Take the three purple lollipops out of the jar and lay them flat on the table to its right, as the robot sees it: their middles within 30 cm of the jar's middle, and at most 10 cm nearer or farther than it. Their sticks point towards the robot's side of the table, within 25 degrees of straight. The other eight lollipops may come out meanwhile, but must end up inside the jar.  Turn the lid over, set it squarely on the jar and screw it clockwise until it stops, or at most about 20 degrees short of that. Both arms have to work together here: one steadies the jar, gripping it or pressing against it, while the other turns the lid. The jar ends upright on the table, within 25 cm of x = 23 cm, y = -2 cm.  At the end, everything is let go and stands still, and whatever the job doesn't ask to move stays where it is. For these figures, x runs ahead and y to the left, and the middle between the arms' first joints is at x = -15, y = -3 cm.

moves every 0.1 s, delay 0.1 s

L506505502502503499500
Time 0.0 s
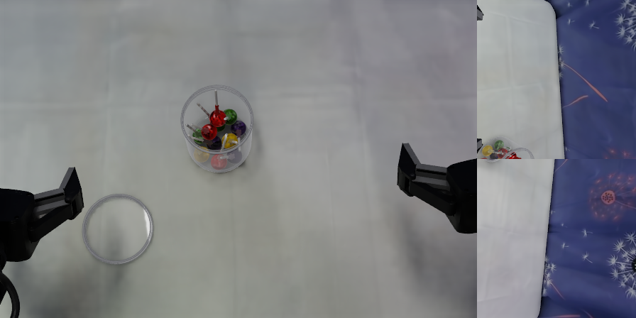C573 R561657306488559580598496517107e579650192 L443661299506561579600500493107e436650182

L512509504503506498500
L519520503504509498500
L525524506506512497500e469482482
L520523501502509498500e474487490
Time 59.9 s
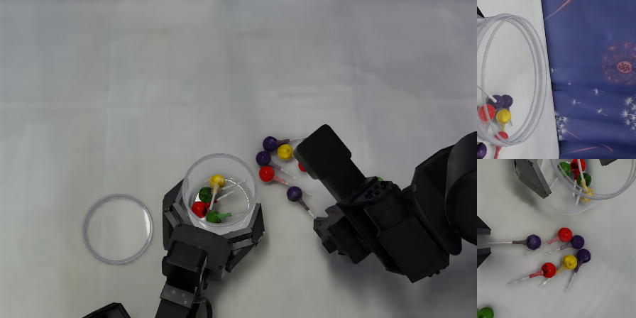C573 R534700288480596521576502565014e615622249 L498702303532518593594501467099e423651208

R503506499501500500500
R504505499
R503505498501500499500
R501503499
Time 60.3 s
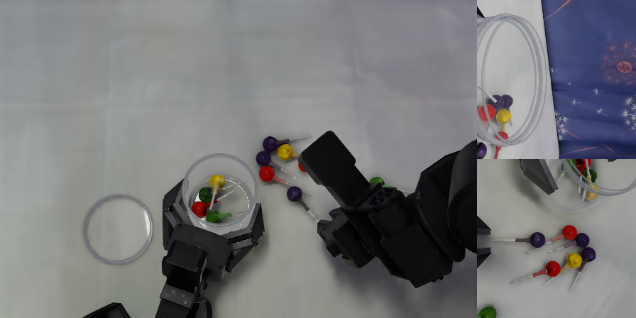C573 R535701288480595522576500565014e616621248 L498702303532518593594501467099e423651208

hold
hold
hold
R497501502503500503500
R495501504506501505500
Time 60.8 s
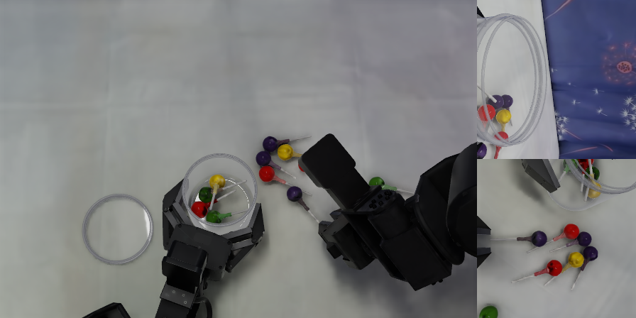C573 R535702288480595524576500565014e616622247 L498702303532518593594501467099e423651208

R495504504510501508500
R492505506513500511500
R494512503510500509500
R493517504507500507500
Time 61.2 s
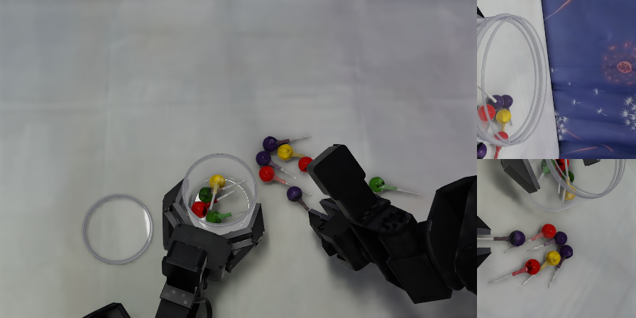C573 R531703292466585541576499565014e619622241 L498702303532518593594501467099e423651208

R496521504503501503500
R497523502
R498516501
R500509500
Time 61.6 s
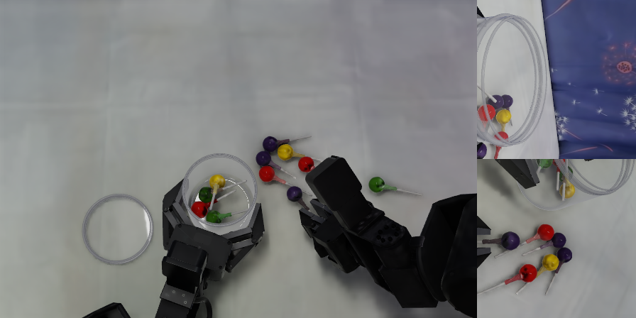C573 R529710293464583543577500564014e618625239 L498702303532518593594501467099e423651208

R501504500500500500486
R501502500500500500486
R501501500500500500493
hold
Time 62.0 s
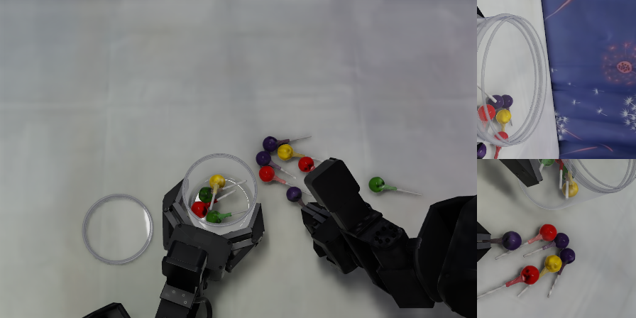C573 R529711293464583543577500564002e617625239 L498702303532518593594501467099e423651208

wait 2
R501498500
R501494500
R501481500500505500498
R500469502500509500498
R499472502501509501498e502501492
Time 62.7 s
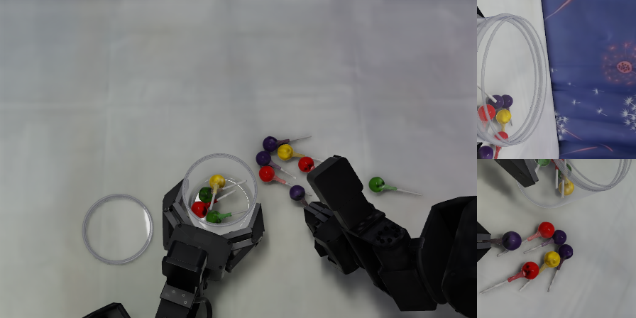C573 R530707293467583545580500560002e618625239 L498702303532518593594501467099e423651208

R499480501501509501498e500504491
R499491498500505501498
R496496500
R498498501
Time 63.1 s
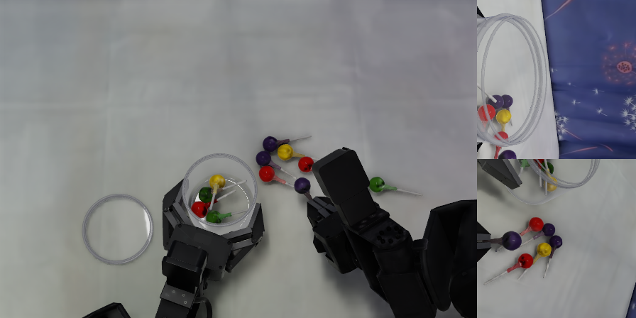C573 R530701293471583548585500552002e619625237 L498702303532518593594501467099e423651208

R499498501
R499498501
R499498501
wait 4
R499500497500504500498
R499500494500508500498
R495501487499513500498
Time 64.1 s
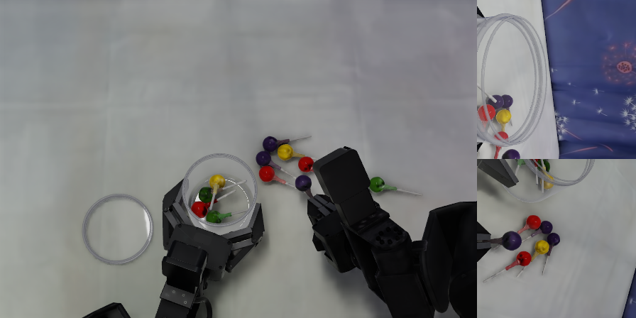C573 R530700293473582550587499549002e618626236 L498702303532518593594501467099e423651208

R495501485499517500498
R493504482499517501498
R494507481499518501498
R494509481499517501498
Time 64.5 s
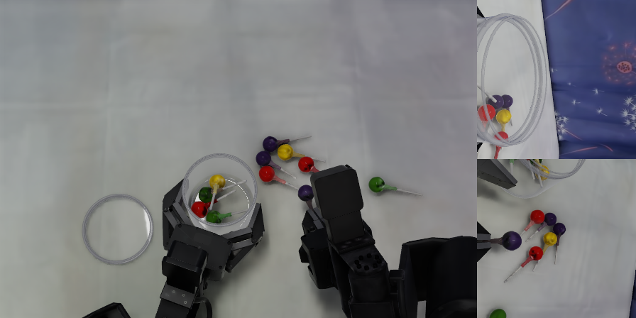C573 R529700289486582556597499526002e614632231 L498702303532518593594501467099e423651208

R494512481498516501498
R497518487498511500498
R497523491499506500498e485514484
R500521495e489510487
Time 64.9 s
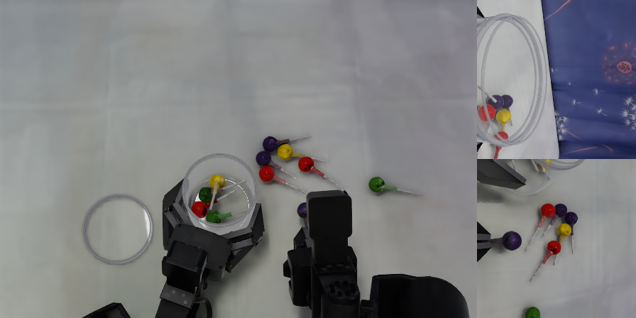C573 R527705284496582557600500507002e608639225 L498702303532518593594501467099e423651208

R500519496
R501512499
R501506499
R500501498499500500514
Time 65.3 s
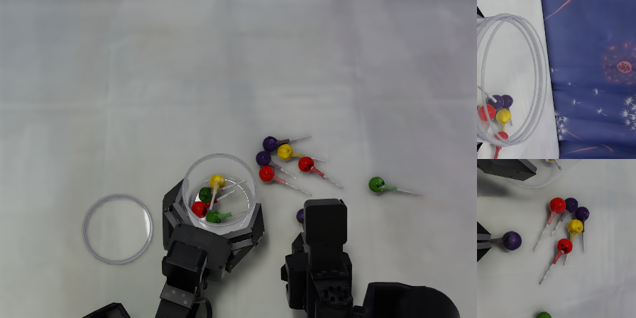C573 R527711283497582557600500505002e606641222 L498702303532518593594501467099e423651208

R500499499499500500511
R500485500499499499508
R502471501
R505473508500493499500
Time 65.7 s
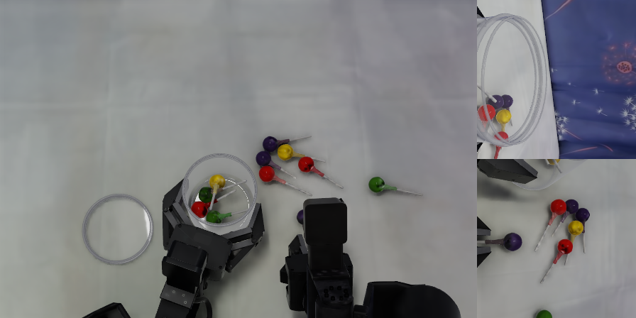C573 R527707282497583556600500506012e607640223 L498702303532518593594501467099e423651208

R508483511498488499500e516486511
R513492516497485497500e517483515
R514496518497483497500
R516498520497482497500
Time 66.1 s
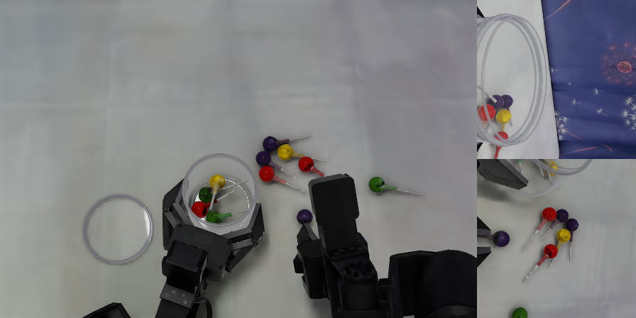C573 R530701287487586550596499528012e613634229 L498702303532518593594501467099e423651208

R517500520497483496500
R517500519497483496500
R515499517496483497500
R515499516496483496500
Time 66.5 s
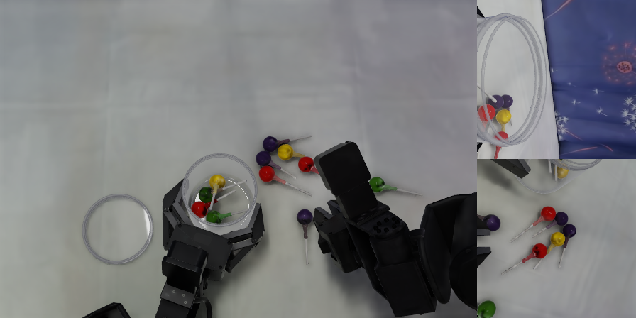C573 R535702293478589539585498552012e617626238 L498702303532518593594501467099e423651208

R513500515497483496500
R513500515497483497500
R513500513497485497500
R510500511498491497500
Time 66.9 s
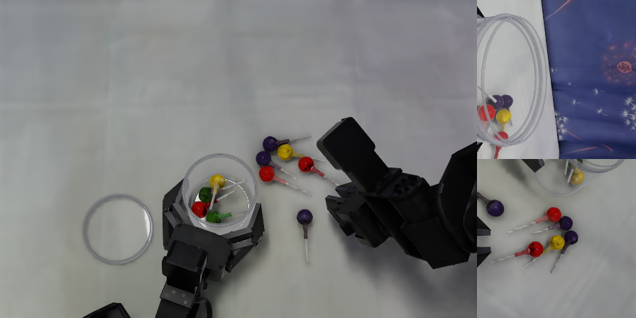C573 R538702297472591529571499570012e618621244 L498702303532518593594501467099e423651208

R508500507498492497500
R506501506498491498500
R506500507499492499500e499497506
R506501505499493498500
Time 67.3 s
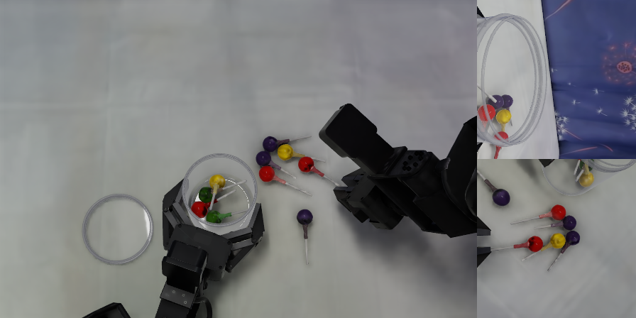C573 R541701301471593523560499580012e618618248 L498702303532518593594501467099e423651208

R504501503499496498500
R503500504498495499500
R504501504498494499500
R505500505499495498500
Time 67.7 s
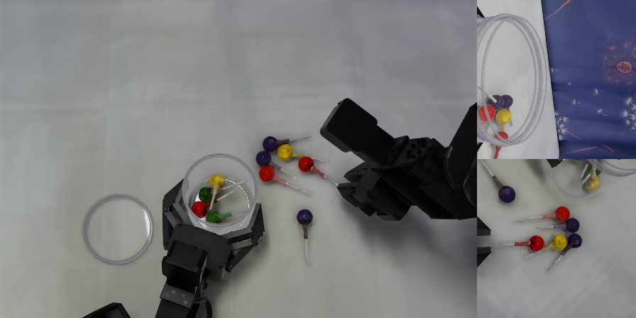C573 R542701302471594519553500585012e618617250 L498702303532518593594501467099e423651208

R504501502
R502501501
hold
hold
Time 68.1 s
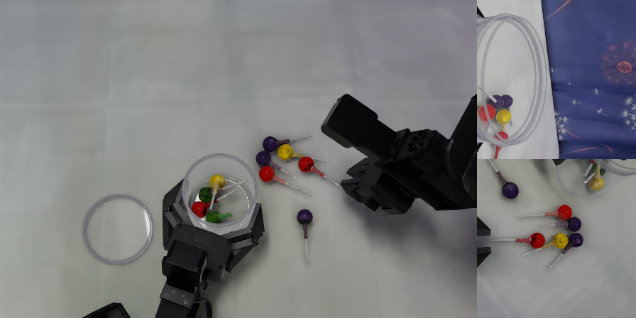C573 R543702303471594517551500586012e617617252 L498702303532518593594501467099e423651208

hold
R498502502498500497500
R495503504496501494500
R488504508494501490500
R485505511492500486500
R484510511493500489500
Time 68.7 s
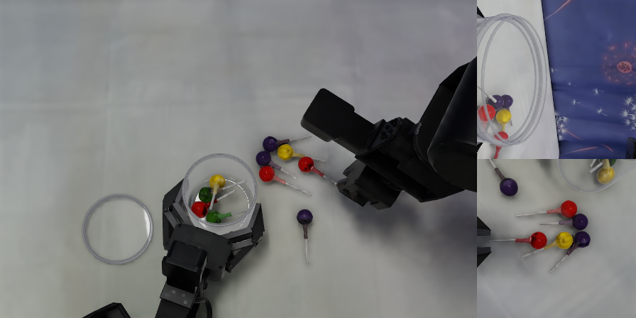C573 R541704303484598510552500586012e609620258 L498702303532518593594501467099e423651208

R488517509495501493500
R497522503497501496500e484496515
R498520500e494493510
R504513503
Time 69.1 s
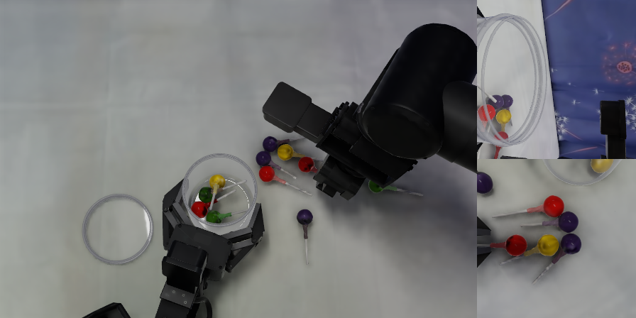C573 R536711306492600504552501585012e596623267 L498702303532518593594501467099e423651208

R502507501
R499502501500500500487
R500500500500500500487
R500500500500500500494
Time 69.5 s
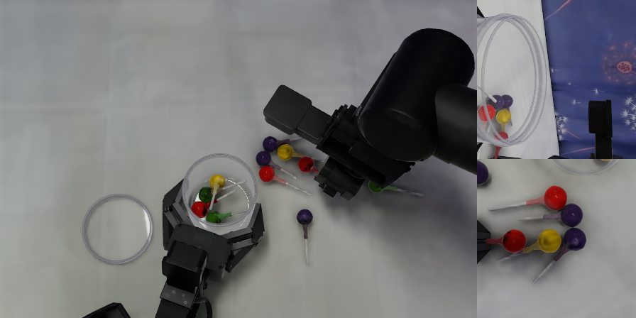C573 R537713306493600504552500585004e596622268 L498702303532518593594501467099e423651208

hold
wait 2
R500496500
R500492500
R500476501503500504498e518485499
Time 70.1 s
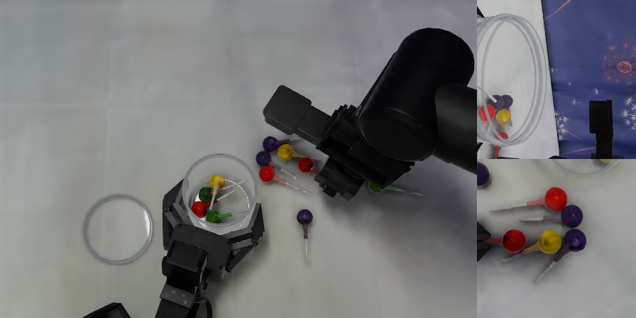C573 R537712306493600504552501585002e598620267 L498702303532518593594501467099e423651208

R500461502506500508498e530478494
R503464505507500508498
R500473503506500508498
R499486500503500505498
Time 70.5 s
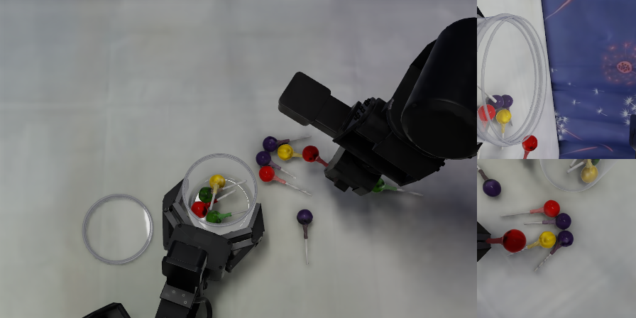C573 R537699307482598512552500585002e605615266 L498702303532518593594501467099e423651208

R500496499
hold
hold
hold
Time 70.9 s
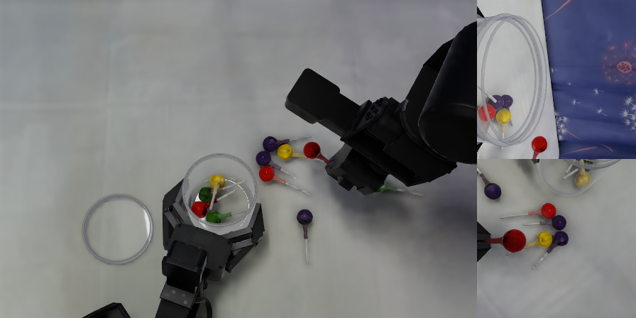C573 R537698306481597512552500585002e607614264 L498702303532518593594501467099e423651208

R495496498499504501498
R489493496497507502498
R481489495495512503498
R477486494494517504498
R474485494493518505498e491507503
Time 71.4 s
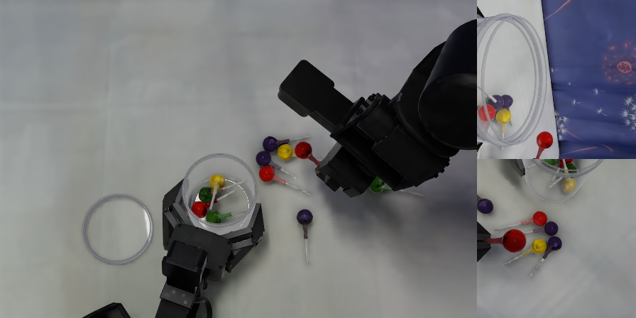C573 R532694304479597510564506577002e605617264 L498702303532518593594501467099e423651208

R474486494493518505498e493504503
R476486495494517504498
R475486493493517504498
R475486492493518504498
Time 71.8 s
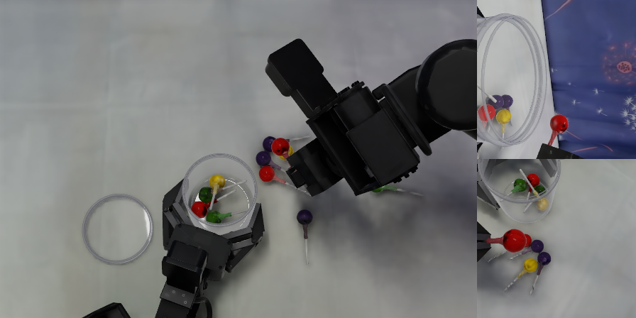C573 R521688301475597506581517556002e602620264 L498702303532518593594501467099e423651208

R474485492493518505498
R472488490493517505498
R471490490493517504498
R469494489493517505498
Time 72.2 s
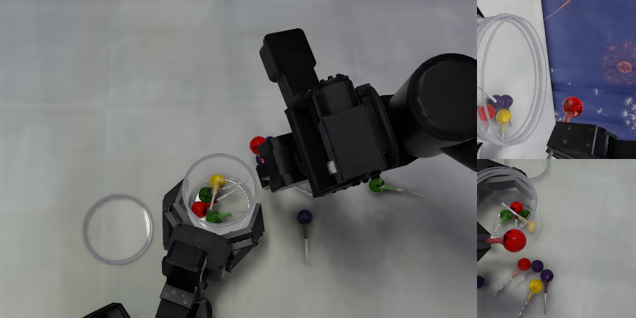C573 R511682298471596504592526530002e600624263 L498702303532518593594501467099e423651208

R469496489494517505498
R472501489493515503498
R474504489492513501498
R484518493492508494498e479504509
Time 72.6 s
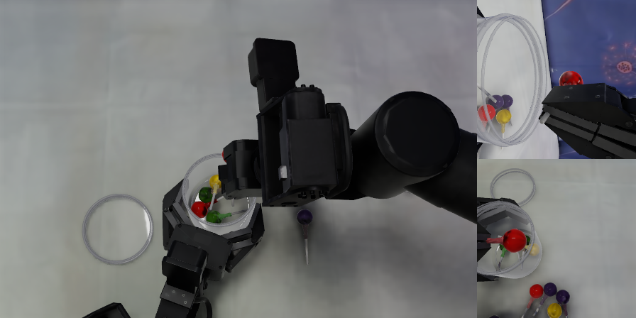C573 R499682294468595502595532502002e593631261 L498702303532518593594501467099e423651208

R493531496491503488498e476498517
R499523500495501490498
R499523501497500493498
R500531501496500492498
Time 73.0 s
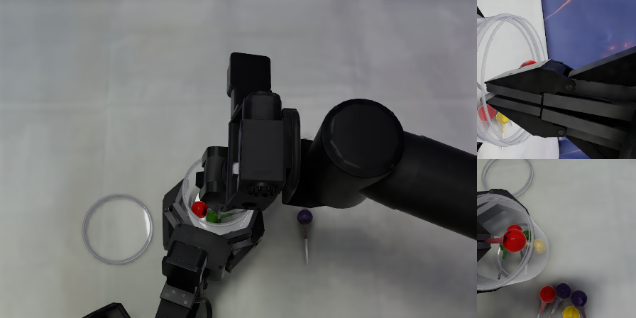C573 R497691293479598495598520497002e587631264 L498702303532518593594501467099e423651208

R500522499497500494498e488493513
R500509500499500498514e497489512
R502505503500499499508
R501495502500500499505
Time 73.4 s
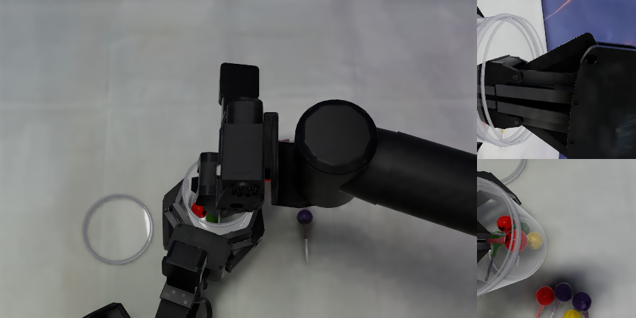C573 R497699293486599492599514496010e584629267 L498702303532518593594501467099e423651208

R499484501
R498463502503499506500e518484506
R501449503506499510500e530479504
R515459509508496509504
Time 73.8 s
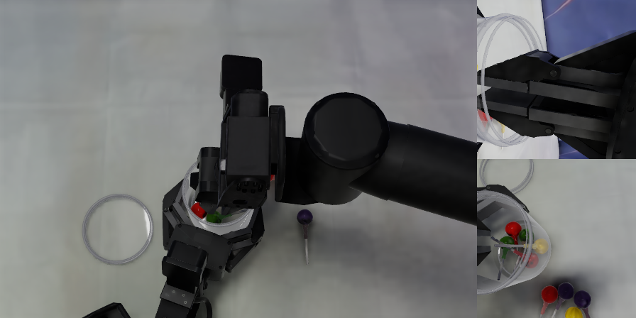C573 R497686293479598495598521497010e589626268 L498702303532518593594501467099e423651208

R524474512508492508500
R523486511506494504500
R524494513506492502500
R528501513507487502500e520482498
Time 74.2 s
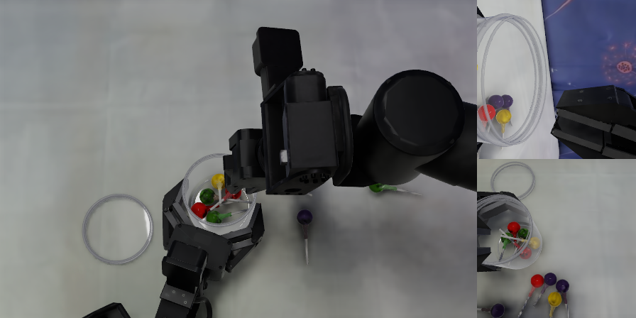C573 R504680297471596500595528509013e599619267 L498702303532518593594501467099e423651208

R528503515506491501500
R521506511507489501500
R517510508509485502500
R518512508509484501500
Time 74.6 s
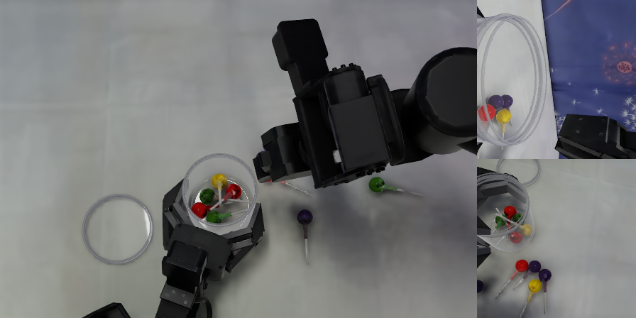C573 R513682301467594505591530529013e605614266 L498702303532518593594501467099e423651208

R518512508509484501500
R517511508509484502500
R517511508509484502500
R517511508509484502500
